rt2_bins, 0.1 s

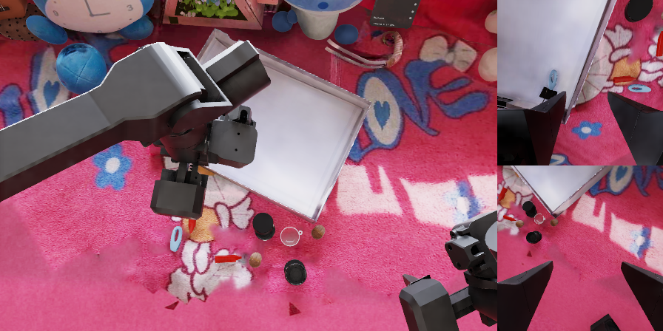R 140 -260 138, 28 25 -92, 44 -89 -11, 86. L 273 59 78, 0 1 -100, -100 8 0, 53. Camera 111 -28 698, 24 2 -97, 6 -100 0

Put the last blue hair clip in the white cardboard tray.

0 128 128 128 128 128 128 0 124 129 127 127 128 141 99
